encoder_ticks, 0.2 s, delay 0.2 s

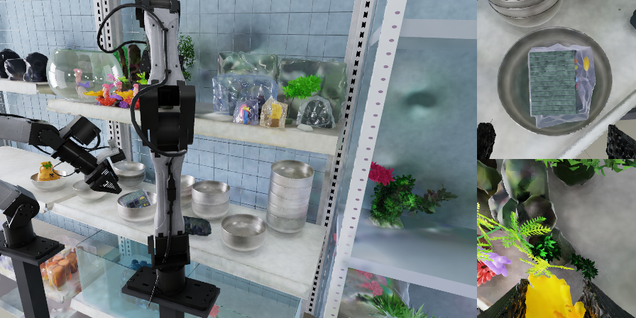R joints 34 84 132 -90 6 11, 251 -75 439, 65 34 -68, 38 -92 -9, 38. L joints -29 47 32 -32 7 14, 211 85 126, 51 -44 -74, -70 -71 -7, 77. Camera -476 -515 507, 91 27 -31, 30 -95 5
2434,3005,3545,1025,2111,2176,38,1713,2586,2410,1679,2130,2203,77

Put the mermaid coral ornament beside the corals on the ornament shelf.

2446,3015,3506,1083,2180,2214,0,1713,2586,2410,1683,2126,2198,77
